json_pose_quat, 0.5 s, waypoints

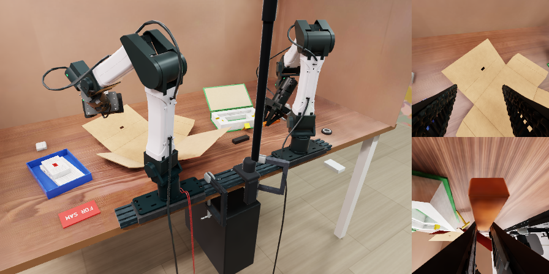R 190 -254 53, -1 56 -83, -100 -4 -1, 19. L 368 320 161, 73 -29 -62, -30 -95 9, 75. Camera -592 453 565, 76 -42 -49, -48 -88 0
{"right": {"position": [0.190, -0.254, 0.053], "rotation": [0.206, -0.692, 0.661, 0.207], "gripper": 0.019}, "left": {"position": [0.368, 0.320, 0.161], "rotation": [0.105, 0.891, -0.118, 0.425], "gripper": 0.075}}

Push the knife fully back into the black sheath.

{"right": {"position": [0.190, -0.255, 0.053], "rotation": [0.205, -0.691, 0.662, 0.207], "gripper": 0.000}, "left": {"position": [0.394, 0.228, 0.146], "rotation": [0.140, 0.894, -0.226, 0.360], "gripper": 0.068}}
